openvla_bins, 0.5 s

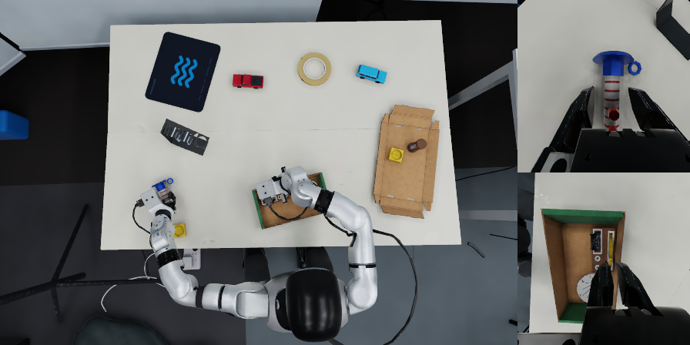R 58 51 1134, -24 21 95, -30 -95 13, 11. L -315 80 1192, -19 -52 83, 89 -46 -8, 47. Camera 1222, 0 -11 -99

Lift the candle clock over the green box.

128 128 128 128 128 128 30 127 126 132 128 128 128 151
